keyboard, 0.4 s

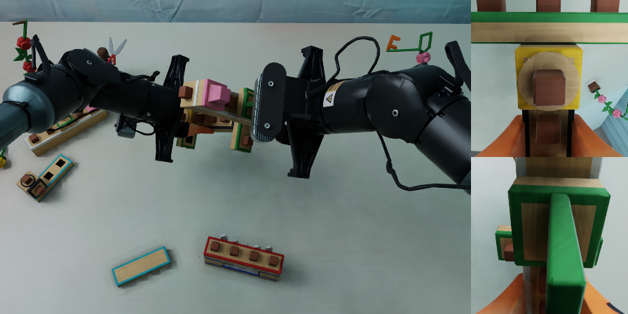R 64 467 321, -46 77 43, 11 -43 90, 31. L -37 554 375, 70 68 20, 14 -42 90, 31. Camera 706, 2 88 48, 100 -2 0

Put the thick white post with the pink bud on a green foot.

R> f1 x31 L> x31
